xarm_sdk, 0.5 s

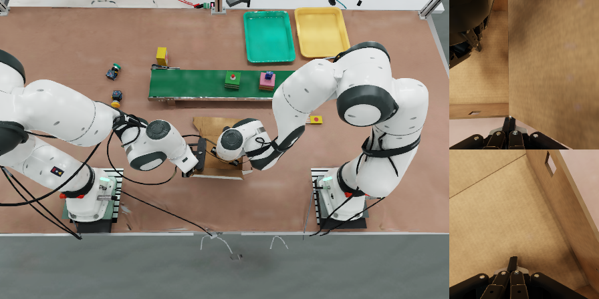R 109 -26 16, 12 6 -99, -51 -85 -11, 0. L 54 102 84, -7 -20 -98, -100 7 6, 4. Camera -224 -12 1124, 33 -2 -95, -1 -100 1
right.set_servo_cartesian([109.1, -25.5, 16.3, -173.5, -4.1, -31.2])
right.set_gripper_position(0)
left.set_servo_cartesian([54.3, 102.4, 84.0, 176.5, -11.9, -93.4])
left.set_gripper_position(34)

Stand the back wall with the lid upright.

right.set_servo_cartesian([104.3, -27.5, 8.3, -174.6, -3.8, -30.8])
left.set_servo_cartesian([54.7, 102.5, 83.9, 176.5, -11.9, -93.5])
left.set_gripper_position(417)
